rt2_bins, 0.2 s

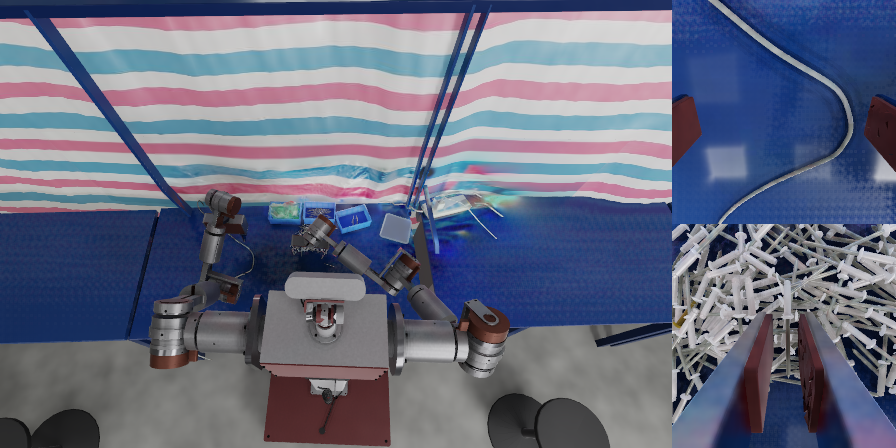R 487 105 26, 39 9 -92, -1 -100 -10, 11. L 460 422 107, -2 0 -100, -1 -100 0, 84. Camera -176 -26 1421, 48 1 -88, 4 -100 1

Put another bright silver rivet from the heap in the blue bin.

0 128 128 128 129 127 129 223 128 128 128 128 128 128 0
